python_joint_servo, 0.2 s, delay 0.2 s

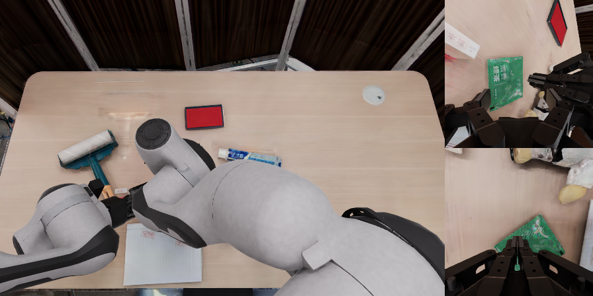R joints 21 32 16 -116 -15 146 88, 479 110 53, 0 0 -100, -100 -7 0, 1. L joints 75 34 -69 -150 -116 166 47, 428 173 71, 49 -59 -65, 41 -50 76, 75. Camera 245 -23 901, 37 0 -93, 1 -100 0
right.servo_j([0.365, 0.554, 0.275, -2.026, -0.259, 2.548, 1.530])
right.gripper.move(0.001)
left.servo_j([1.310, 0.601, -1.205, -2.615, -2.030, 2.892, 0.817])
left.gripper.move(0.075)

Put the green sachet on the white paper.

right.gripper.move(0.000)
left.servo_j([1.308, 0.603, -1.205, -2.617, -2.030, 2.892, 0.815])
